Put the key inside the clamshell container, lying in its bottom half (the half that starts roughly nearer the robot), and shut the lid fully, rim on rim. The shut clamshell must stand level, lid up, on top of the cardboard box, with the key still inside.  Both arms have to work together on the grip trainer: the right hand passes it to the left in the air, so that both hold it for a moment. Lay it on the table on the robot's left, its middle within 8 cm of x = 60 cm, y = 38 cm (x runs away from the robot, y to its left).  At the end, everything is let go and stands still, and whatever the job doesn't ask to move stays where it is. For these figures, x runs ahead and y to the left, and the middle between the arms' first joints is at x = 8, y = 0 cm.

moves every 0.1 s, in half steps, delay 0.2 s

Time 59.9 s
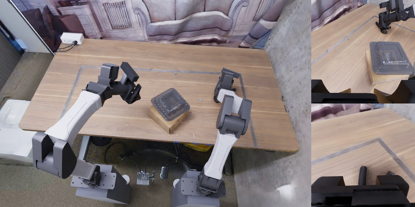C560 R598726408540560569587499451017 L475681367569558544554500416051

R496502498
R496502498
R496502498
R496502498
R496502498
R496502498
R496502498
R498502498
R496502498
R496502498
R496502498
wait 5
R500462498498492500490
R498424498498484500490
R496384500500476500490
R501346516510470499490
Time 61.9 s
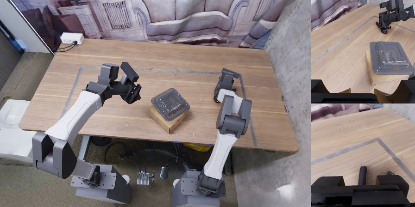C560 R598726407540561568587498451017 L475681367569558544554500416051

R506310532520468497490
R507284542526466494490
R503278540528466492490
R500286534526464492490
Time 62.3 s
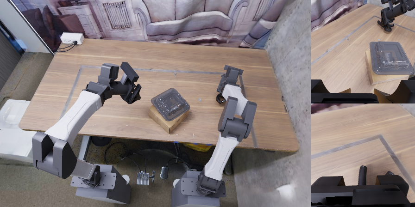C560 R597714404529569566592498461017 L475681367569558544554500416051

R498296524522464493490
R497302520522464495490
R483312511522462495490
R468330502522460495490
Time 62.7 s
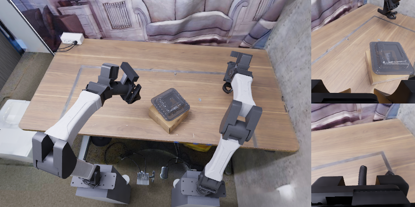C560 R597695406521568570596500472017 L475681367569558544554500416051

R430372477518452495490
R401396458518446495490
R378402438516440497490
R359404429516438497490
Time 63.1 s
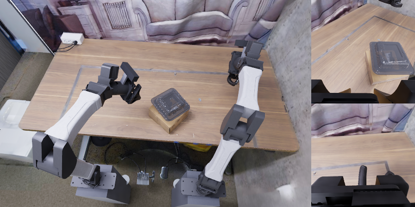C560 R593678404509566575599501487017 L475681367569558544554500416051

R351410430516436497490
R355418427514436499490
R361428425514438499490
R363434425514438499490
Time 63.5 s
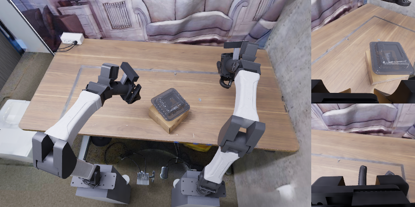C560 R574670394488564576599502514017 L475681367569558544554500416051

R362440421514432499490
R360442421514426501490
R362450421516420503490
R360458421516414503490
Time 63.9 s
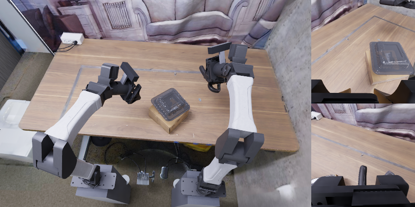C560 R553666382466565568591504542017 L475681367569558544554500416051

R360464417516410505490
R360464417518408505490
R362458421523406509490
R365454427525406510490
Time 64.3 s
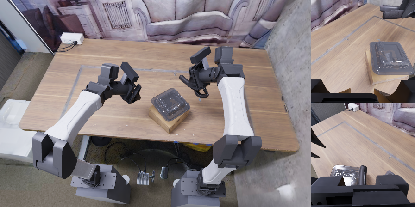C560 R532666369441566547567508573017 L475681367569558544554500416051

R365452435527408512490
R366462439525410514490
R405468464523436515490
R447466489523462515490
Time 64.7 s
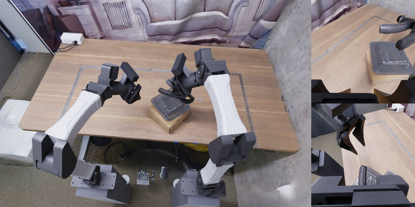C560 R512665354425565515528510596017 L475681367569558544554500416051

R480464501519482513490
R490464503515490511490
R490466501511492511490
R490466501511494509490
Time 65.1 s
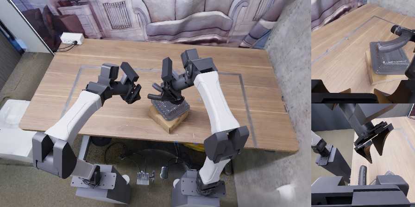C560 R504665351422562503508505600017 L475681367569558544554500416051

R490466501509494509490
R490466501509494509490
R490468501509494509490
R490470501509494509490
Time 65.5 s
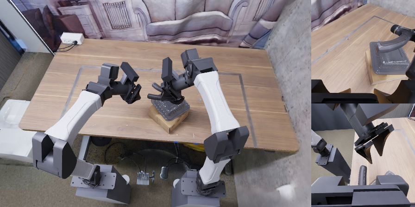C560 R504665351422562503507505600017 L475681367569558544554500416051

R490470501509494509490
R490470501509494509490
R490470501509494509490
R492474499507496510490
R494484498504498506490
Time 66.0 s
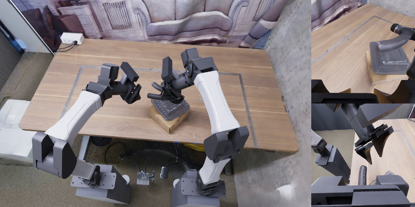C560 R503664351421562503506503600017 L475681367569558544554500416051

R498490498
R500492498
R500492500
R500492498
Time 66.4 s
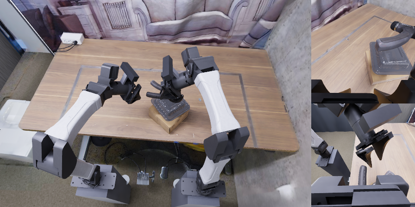C560 R502662351420559503505502600017 L475681367569558544554500416051

R500492498
R500492498
R500492498
R500492498
R500492500
R500492500
R500492500
R500492500
R500494500 L501472478501522492500
R500494500 L501446458503542486500
R500494498 L503414448509560479507
R502494498 L515382451520570471507
R502494498 L519378453526576468506
R500494498 L521390453526578466500
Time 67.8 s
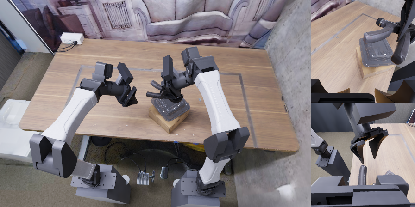C560 R502662351420559503505502600017 L473674358579556524535490407059

R500494500 L528412468528572468500
R502494500 L533426484534564466500
R502494500 L548452503534546474500
R502494500 L559476516531528482500
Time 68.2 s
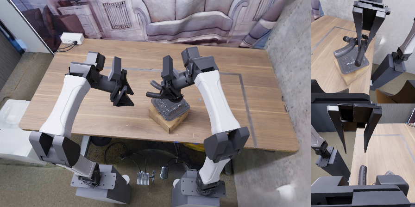C560 R502662351420559503505502600017 L475660348590543494500486401059

R502494500 L567498518519514491500
R500494500 L571510505502508496500
R502494500 L556522496488502501500
R502496498 L542522495484500503500
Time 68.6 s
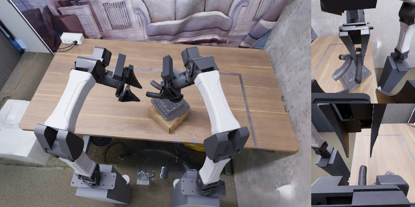C560 R502662351419559503505502600016 L485657353593536490487507401059

R502496498 L534522502486498505500
R502496498 L534524506488498505500
R502496498 L524528504486498507500
R502496498 L514530501484496507500
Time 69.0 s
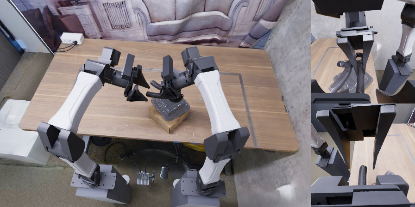C560 R502662351419559503505502600016 L491657354593534489486506401059

R502496498 L508526501488496507500
R502496498 L506522500490498507500
R502496498 L506520500492500507500
R502496498 L506518500494500506500
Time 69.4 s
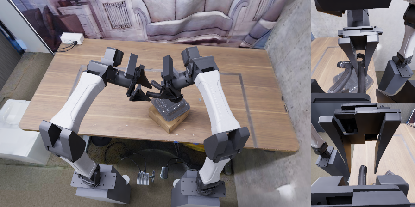C560 R502662351419559503505502600016 L492659354593535489488503401059

R502496498 L506518500494500506500
L506518500494500504500
L508516499494500504500
L508518499494500504500
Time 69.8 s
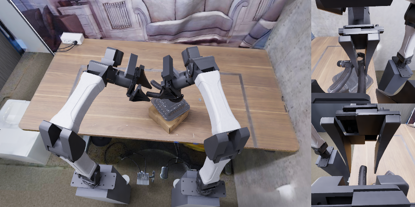C560 R502661351419559503505501600016 L492659354593535489488502401059

L508518499494500504500
L506518500494500504500
L506518498494500504500
L506518498494500504500
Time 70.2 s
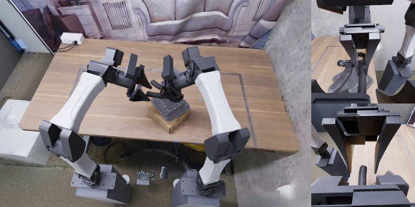C560 R502661351419559504505501600016 L492659354593535489488502401059

L506518500494500504500
L508516499496502504500
L508516499496502504500
L508516499496500504500
L508516499494500504500
L506516500494500504500
L506516498494500504500
L506516498494502504500
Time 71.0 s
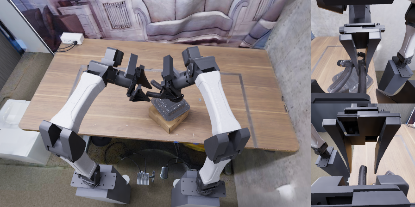C560 R502661351419559504505501600016 L492659354593535489488502401059

L506516498494500504500
L506516500496500504500
L506514500496500504500
L506516500496500504500
L506516500496502504500
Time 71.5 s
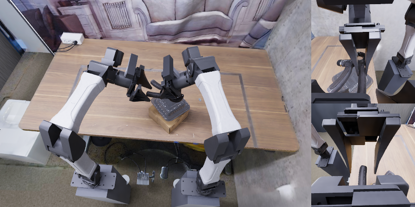C560 R502661351419559504505501600016 L492659354593535489488501401059

L510512499496502504494
L512510499496500504494
L516506499496500504488
L516504501496500504495
L514506501496500504460
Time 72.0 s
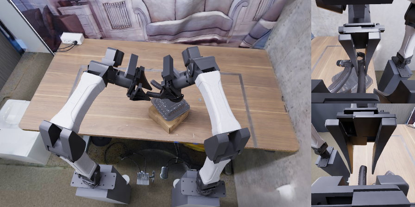C560 R502661351419559504505501600016 L493659353593535489488501401049

L510504505498500504461
L510504505498500504468
R500502504 L510504501496500502484
R500502504 L510504501496500502484
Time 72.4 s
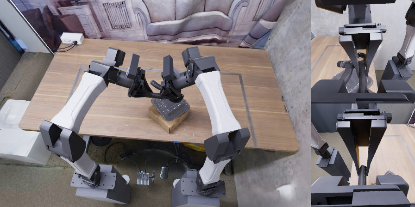C560 R502661351419559503505502600016 L493659354593536489488501401017

R500502504 L510504499496500502484
L510504499
R500502504 L508504499
L510504499
L510504499
L508504499
L508504499494502502490
L510504499494502502490
L510504499
L510504497
L510504497
L510504497
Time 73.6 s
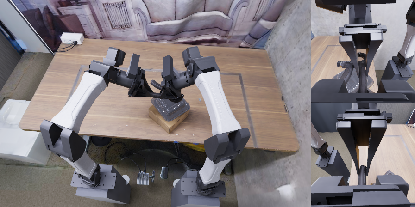C560 R502661351419559503505501600016 L493659354593536489488502401017

L510504497
L510504497
L508502497
L508502497
L506500498
L506500496
L506500496
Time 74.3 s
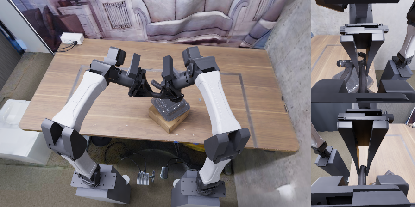C560 R503661351420560504505501600016 L494660354592536489488500401017

L506500496
L506500496
L506500496
L506500496
L506500496
R498498498498498502529 L506500496
R498498498498498502529 L506500496
R496498498498498502526 L504500498
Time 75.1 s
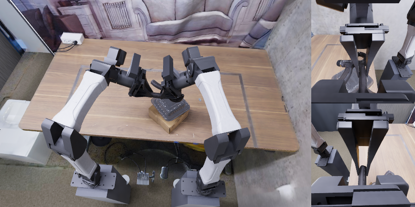C560 R503661351420560504505501600018 L494660354592537489488500401017

R502502502500500498505 L496496504
R504504502 L493492509506498498490
R504506504 L493490509508498497490
R506506504 L493490509508498497490
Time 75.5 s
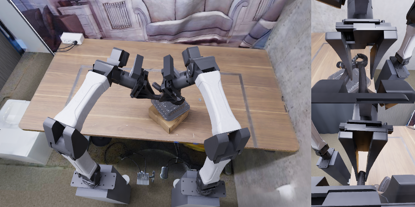C560 R502660351418557503504502600045 L495661353592538486487496401017

R520488503502502496500 L493490509508500495490
R536470502504506498500 L494488506508500495490
R546456505510510499500 L494488506508500495490
R551452509516514501500 L494488506508500495490
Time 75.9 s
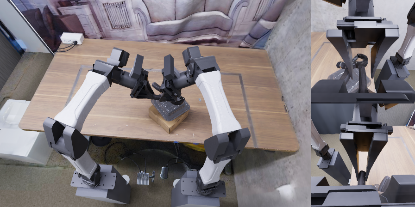C560 R503659350418557503505502600045 L495661353592538487488496401017

R564452502518516503500 L457480515508500495490
R580446493522520503500 L421474523508500495490
R579456489516524501507 L397468547516494493490
R569474485504524500507 L390466569527488488490
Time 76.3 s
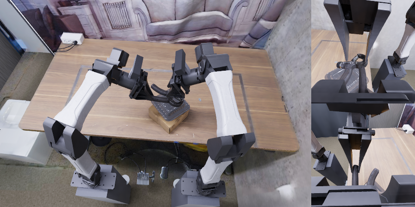C560 R511653353417554514515498599045 L492661351591540485488489401017

R557498488492524499511 L389476573529472490490
R558512492484526499507 L387484578528458492490
R557514490482528499511 L380490568518448495490
R557508488484530499507 L375490548504442496490
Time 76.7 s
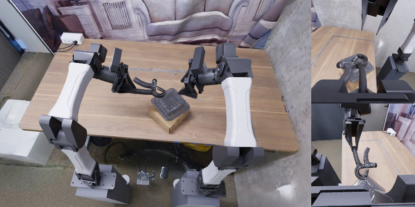C560 R523647353419551529530495595060 L472660364592539502504498400017

R555504486490536501511 L375490544502438496490
R555502486494542502507 L375494542498436496490
R539504483492532501500 L374500540492434497490
R523508482490520499500 L372504540492434497490
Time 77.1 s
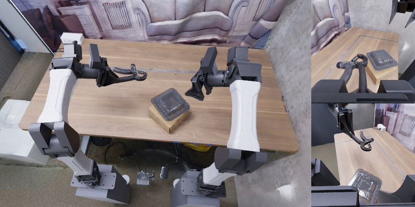C560 R532647354423549541546498589074 L452660376587536534535503406017

R513514491490512495500 L378516538492432497490
R514518495491508493500 L382526534492432497490
R514516497493508492500 L397548525492446497490
R514516497495506490500 L405566520492460497490
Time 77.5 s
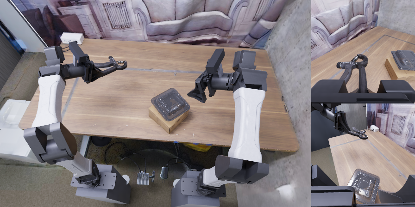C560 R533646352424548545552501586074 L435663385573536558561503421017

R516516497495506490500 L415590516494472498490
R516516497495506490500 L423608517498478498490
R516516497495506490500 L429632515494480498490
R516516497495506490500 L431642511492480499490
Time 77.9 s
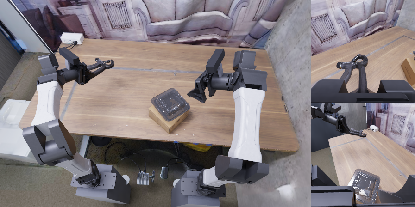C560 R533646352424548545552502585074 L422673390561535571575502434017

R514516497495506490500 L431638511492480499490
R514516497495506490500 L429632511494480500490
R512514495495504492500 L431630511496480500490
R510512495496504494500 L430630509496480500490
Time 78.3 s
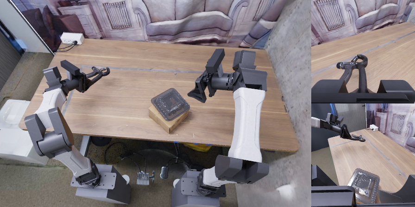C560 R533646352425548545552501585074 L413694394555536575581500441017

R510512495498504494500 L446610500494484498490
R510512495496504494500 L457592493494488498490
R510510495498504494500 L471566490498492500490
R510508495498504494500 L477552489500494502490
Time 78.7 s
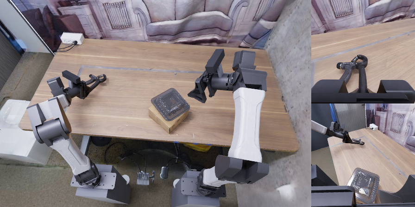C560 R533647352426549545553502585074 L406713397550537579585499447017

R510508495498504494500 L481552487
R510508495498504494500 L481554487
R510508495498504494500 L483546483496496500490
R510508495498504494500 L485538479494494498490
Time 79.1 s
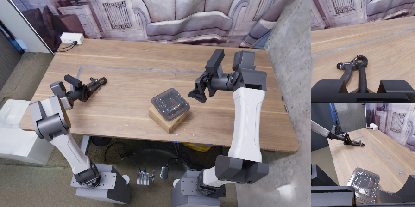C560 R533647352426549545553502585074 L405720398549535580585501447017

R508506495498502494500 L485526481494494500490
R506504496 L485524481494496500490
L485524481494496500490
L485524481494496500490
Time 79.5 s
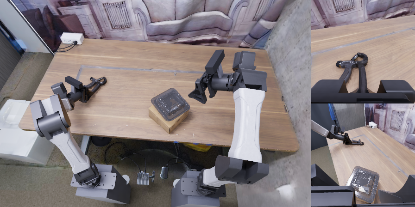C560 R534648351427551545554503584074 L404723398549535580585501448016

L485522481494494500490
L485522481494494500490
L485522481494494500490
R500496502 L485524481494494500490
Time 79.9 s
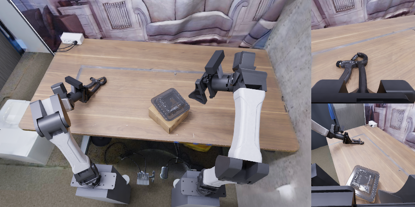C560 R534648351427552545554503584074 L404723398549535580585501448016

R500496502 L485524481494494500490
R500496502 L485520483496496500490
R500496502 L485518485496496500490
R500496502 L485518485496496500490
